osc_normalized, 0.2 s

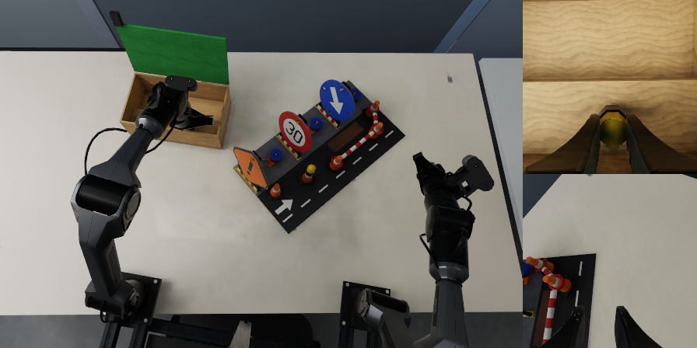R 309 -415 205, 69 -26 -68, -65 -63 -42, 21. L 469 193 80, 28 -3 -96, -12 -99 -1, 20. Camera 43 -14 970, 30 0 -95, 4 -100 1

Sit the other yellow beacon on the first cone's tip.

[0.000, 0.000, 0.000, 0.000, 0.000, 0.000, 0.60, 0.010, -0.028, 0.183, -0.011, -0.019, -0.023, 1.00]
